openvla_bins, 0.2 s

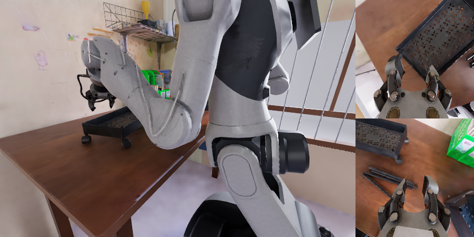R 34 -150 979, -87 41 26, 7 -43 90, 42. L -319 -54 629, -39 54 74, 86 -7 50, 57. Camera 317, 0 -95 -31

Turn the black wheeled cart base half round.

129 129 127 132 118 114 88 138 125 140 117 139 130 119
